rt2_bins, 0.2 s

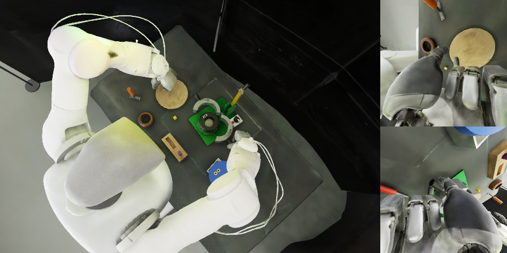R 480 -152 57, -25 5 -97, -96 -10 25, 22, tips -48 -80 197, -44 -108 196, -27 -77 97, -7 -79 92, 11 -87 82. L 385 282 145, -23 41 -88, 72 -54 -44, 25, tips -47 76 195, -47 110 194, -27 78 99, -5 79 94, 13 85 84. Camera 222 -158 1119, 14 19 -97, 75 -66 -2

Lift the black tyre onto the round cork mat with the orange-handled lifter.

0 128 128 128 128 128 128 190 128 128 128 128 128 128 128 128 128 128 128 128 128 128 128 99 157 130 120 113 111 170 127 127 128 128 129 128 128 128 128 128 128 128 128 128 128
